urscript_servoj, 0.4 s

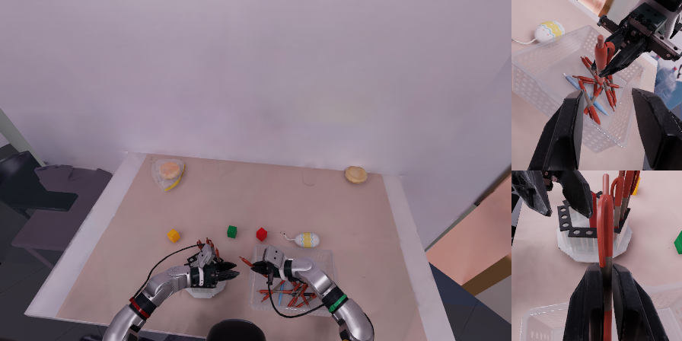R joints -70 -60 54 1 66 24 44, 321 -13 154, 16 89 -42, 98 -19 -3, 8. L joints -45 70 -33 -9 -94 31 -32, 302 48 170, 29 -94 -20, -80 -35 49, 36. Camera -46 -31 991, 68 3 -73, 6 -100 1
servoj([-1.2269, -1.0512, 0.9459, 0.0112, 1.1560, 0.4122, 0.7741]) # right
rq_move(232) # right
servoj([-0.7844, 1.2211, -0.5784, -0.1626, -1.6409, 0.5343, -0.5557]) # left
rq_move(146) # left

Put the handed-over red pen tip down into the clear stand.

servoj([-1.2240, -1.0551, 0.9314, 0.0088, 1.1638, 0.4104, 0.7779]) # right
rq_move(255) # right
servoj([-0.7763, 1.2222, -0.5752, -0.1631, -1.6414, 0.5320, -0.5588]) # left
rq_move(147) # left
